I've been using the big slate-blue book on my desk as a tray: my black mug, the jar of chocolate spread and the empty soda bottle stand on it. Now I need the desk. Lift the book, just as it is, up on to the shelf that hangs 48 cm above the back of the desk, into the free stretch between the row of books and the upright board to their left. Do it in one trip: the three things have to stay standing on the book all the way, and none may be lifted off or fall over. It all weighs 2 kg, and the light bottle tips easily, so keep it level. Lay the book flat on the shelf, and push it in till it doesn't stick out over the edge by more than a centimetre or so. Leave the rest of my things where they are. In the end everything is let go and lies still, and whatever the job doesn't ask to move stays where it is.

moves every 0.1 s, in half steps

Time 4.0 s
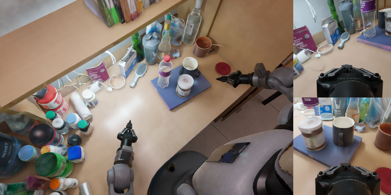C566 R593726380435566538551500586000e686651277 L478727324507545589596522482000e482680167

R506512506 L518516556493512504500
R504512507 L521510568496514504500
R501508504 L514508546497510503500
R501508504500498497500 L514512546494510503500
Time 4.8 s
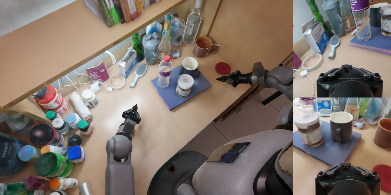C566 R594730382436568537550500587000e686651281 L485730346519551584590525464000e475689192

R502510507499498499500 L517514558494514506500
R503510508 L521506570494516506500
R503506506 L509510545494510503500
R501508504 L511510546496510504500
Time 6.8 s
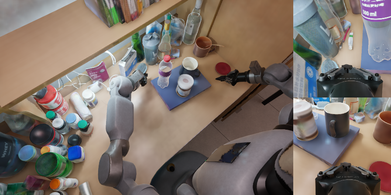C566 R596737386437570533547500588000e686652289 L500736396540565564563531429000e472676258

R500502503 L502506513499504501500
L504506510
R500502503 L502504510
L502502510499502501500e493482516
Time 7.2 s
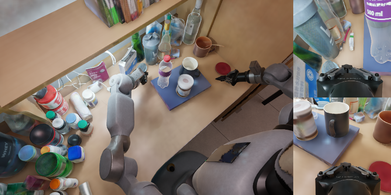C566 R596737387437570533547500588000e686652289 L501737398541566563561531427000e473675261

R500502503500498497500 L502502510e492478517
L499502510500502503500
L500504506
hold
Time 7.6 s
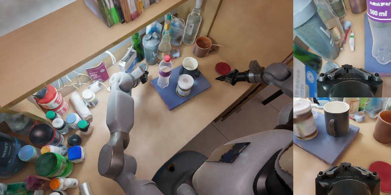C566 R596738387437571533546500589000e686652290 L501737400541567562560531427000e472672263

hold
hold
hold
R499504499 L507504498499506501500
R497508497 L511510497497510503500
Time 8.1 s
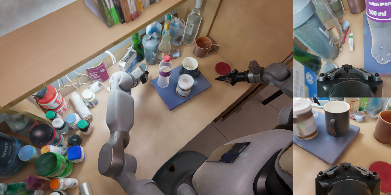C566 R596738387437571533546500589000e686652290 L502737399542567561559531426000e472672264

R493518496 L515520493492516506500
R490524496 L521530487489522509500
R487526493 L521530490490522510500
R484524493 L518534487489522509500
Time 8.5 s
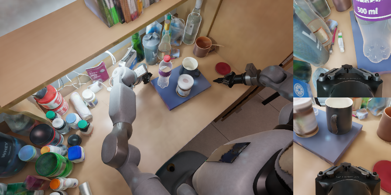C566 R594743386438571533546500589000e685654291 L508742397548573549543529415000e476667271

R481514490 L515524484492516506500e508476527
R480506489 L510512481496510504500e493486504
R480500489 L504508479499508504500
R483500489500498503500 L507502479500506500500
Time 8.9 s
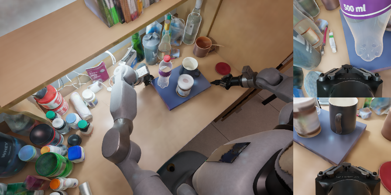C566 R591744384438571533546500589000e684655291 L510745394549576543536528411000e476664274

R490500490501494501500 L507500473
R496500490501492499500 L502504466
R500500492501492499500 L502502463499500501500
R500500492500492500500 L506506456
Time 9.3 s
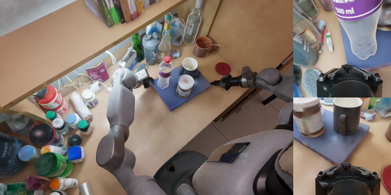C566 R589744382436571530542499591000e684654292 L509743390549575544536529411000e471666268

R498500487500490500500 L508510452497500500500
R497500486501488499500 L508512446
R497500483501486499500 L510512440e465508450
R497500480501486501500 L512514433496500499500e465508447
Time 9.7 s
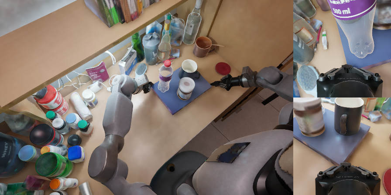C566 R589744381435571526535497594000e685652294 L508742382548575545538529412000e465668260

R497502477501486501500 L513516429
R497502477501486499500 L519514429
R497502475501486499500 L520514428
R494500472500486500500 L521514429496502499500
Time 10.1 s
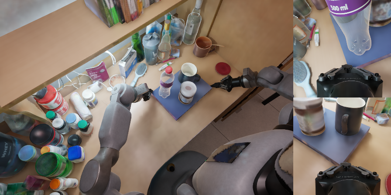C566 R589744377433571521525494597000e686650296 L508743370547576546538529412000e459670248

R494500469500486500500 L523512430496498499500
R494500469500486500500 L523512430496496499500
R494500466500486500500 L524510429496496499500
R494498463501486501500 L524508429497496497500
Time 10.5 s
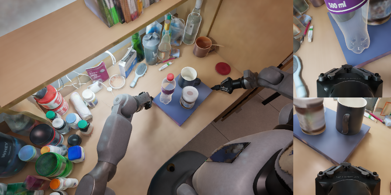C566 R589744373431571517516493598000e687648296 L508744359544576547543529414000e455671236

R492498459501486501500 L524508432497496497500
R491498455501484501500 L524508432497496497500
R489498451501480501500 L523506430
R489498445500478500500 L521508429496500496500e502512441
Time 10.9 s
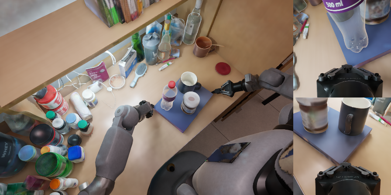C566 R589744367430571511505490599000e687646296 L508744348542576549546529416000e453672224

R489498442500478500500 L519508432496500496500e503510442
R488498438501480501500 L519506432
R486496434503480503500 L516506432
R486496431503478503500 L514506433496504496500
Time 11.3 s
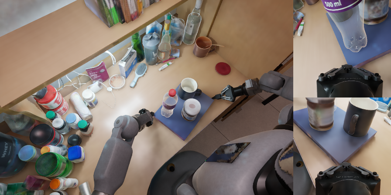C566 R588745357430571504491487599000e688643295 L508744336542576549547528416000e452672214

R486496431504478501500 L513508435496504496500
R485496430504478501500 L512508436497506497500
R485494432504482504500 L510506443497506497500
R485494441504486504500e502496474 L509504453497506497500
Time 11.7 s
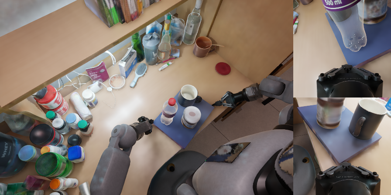C566 R587745346430571498479481596000e689641293 L507744327543577548545528415000e451669206

R488496449501490504500 L509504464497506497500
R487496456501492504500 L509504470497506497500
R488496461500492503500 L509504473497506497500
R488496461499492504500 L508506474497504497500
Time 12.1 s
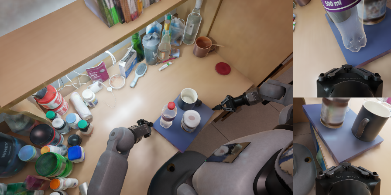C566 R586745342430571497475479594000e690640290 L507744324545576547543528414000e450667203

R490494468499494504500 L508506477497504497500
R490496470 L511506480497504497500
R490496473500496503500 L510506481e506506491
R490496473500496503500 L511506480
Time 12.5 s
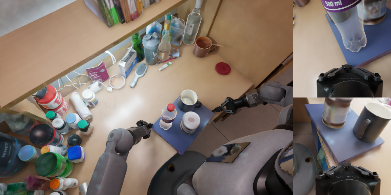C566 R585745339429570496473477594000e690640288 L506744322545576546542527413000e450667201

R490496473499496504500 L510506481496504499500
R490496473499494504500 L510506481496504499500
R493496476499496504500 L510506484
R493496482 L511506486
